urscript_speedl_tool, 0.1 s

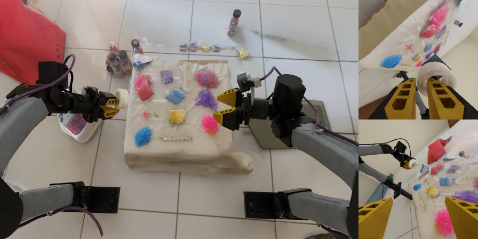R 116 569 228, -96 20 18, 26 58 77, 93. L -201 605 243, 73 65 20, 28 -56 78, 16. Camera 962, 0 95 31, 100 0 0

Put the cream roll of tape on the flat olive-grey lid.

speedl(in_tool([-0.025, 0.018, 0.071, 0.39, 0.14, -0.12]), a=5) # right
rq_move(0) # right
speedl(in_tool([-0.093, 0.017, 0.107, -0.24, -0.42, 0.22]), a=5) # left
rq_move(255) # left
